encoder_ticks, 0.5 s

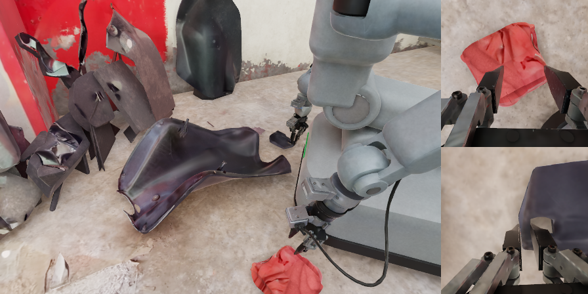R joints -98 39 2 102 -8 -32 -22, 88 -277 20, 6 14 -99, 90 -43 0, 13. L joints 154 -60 -60 -122 -68 22 -7, 24 423 192, 31 2 -95, 43 -89 12, 45. Camera 62 915 849, 25 -76 -60, -95 -32 0
932,2491,2066,3212,1957,1689,1793,13,3795,1365,1365,655,1278,2298,1974,45

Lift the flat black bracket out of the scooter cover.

932,2493,2066,3215,1955,1680,1798,25,3795,1365,1365,655,1278,2298,1974,46
